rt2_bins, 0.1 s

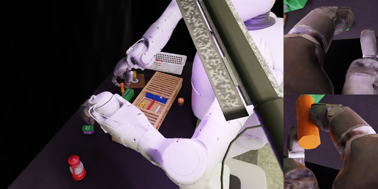R 514 22 118, -1 -1 -100, -99 10 1, 14, tips -44 -83 196, -43 -105 196, -26 -77 96, -5 -81 91, 14 -87 80. L 498 258 142, 6 -34 -94, 98 18 0, 16, tips -40 83 194, -39 105 192, -22 72 103, -2 75 100, 16 82 88. Camera 82 756 804, 30 -69 -66, -91 -40 1

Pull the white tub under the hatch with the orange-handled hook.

0 128 126 128 128 128 128 255 128 128 128 128 128 128 128 128 128 128 128 128 128 128 128 128 128 128 128 128 128 205 128 128 128 128 128 128 128 128 128 128 128 128 128 128 128
